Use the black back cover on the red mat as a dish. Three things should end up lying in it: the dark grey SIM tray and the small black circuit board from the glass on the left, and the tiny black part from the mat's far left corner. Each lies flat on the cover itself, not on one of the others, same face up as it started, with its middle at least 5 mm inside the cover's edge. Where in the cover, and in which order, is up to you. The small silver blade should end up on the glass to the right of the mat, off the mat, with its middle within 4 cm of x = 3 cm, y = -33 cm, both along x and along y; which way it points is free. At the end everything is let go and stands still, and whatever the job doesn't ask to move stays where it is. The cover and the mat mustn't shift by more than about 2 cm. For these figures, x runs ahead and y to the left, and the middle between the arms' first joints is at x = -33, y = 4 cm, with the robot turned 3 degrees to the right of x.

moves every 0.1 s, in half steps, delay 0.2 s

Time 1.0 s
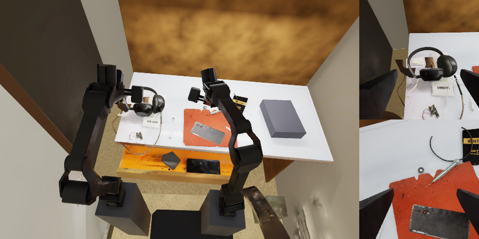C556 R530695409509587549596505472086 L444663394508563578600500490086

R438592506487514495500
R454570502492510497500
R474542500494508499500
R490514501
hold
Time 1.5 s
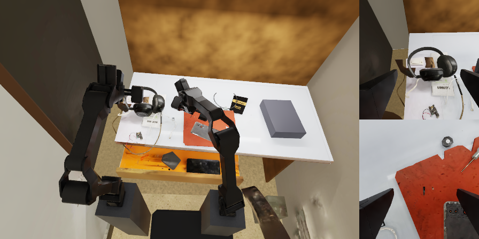C556 R514719412517592535591498459086 L444663394508563577600500490086

hold
hold
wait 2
R500504502500500498460
R500506502502498500460
R500506500500498500460
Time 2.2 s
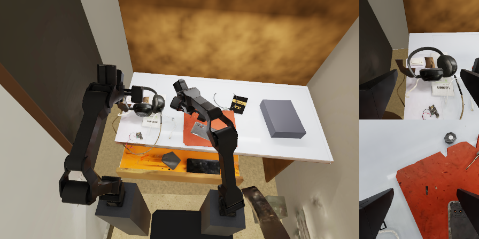C556 R514719412517592535591498458079 L444663394508563577600500490086

R502506500500500500466
R502506502500500500488
R502508500500500498495
R500508500500500498506
R500510500
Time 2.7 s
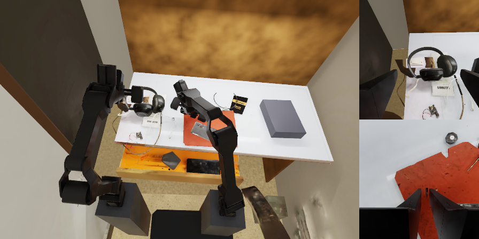C556 R515721413518592535591498459014 L444663394508563577600500490086

R500510498
R500510500
R500508498
R500508498
R500510498
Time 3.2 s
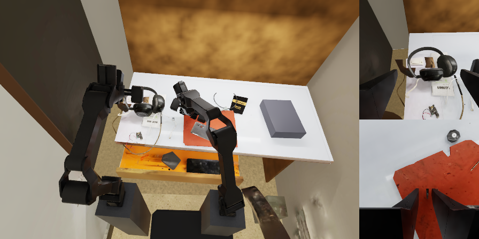C556 R515723413518592535591498459017 L444663394508563577600500490086

R500508498
R500508500
R500506500
R500504500
R500504498
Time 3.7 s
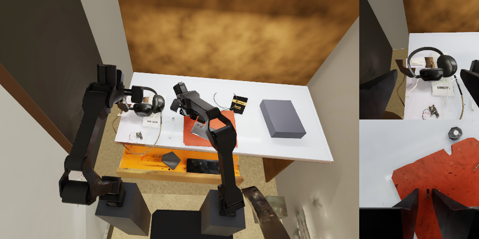C556 R515724413518592535591498459017 L444663394508563577600500490086

R500504498
R500506498
R500506498
R502506498
R500500500
hold
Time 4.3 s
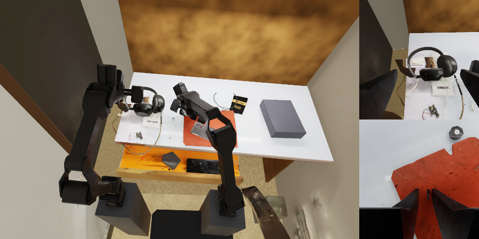C556 R515725413518592536591498459017 L444663394508563577600500490086

hold
hold
hold
R500500500500500502482
R500502500500500502482
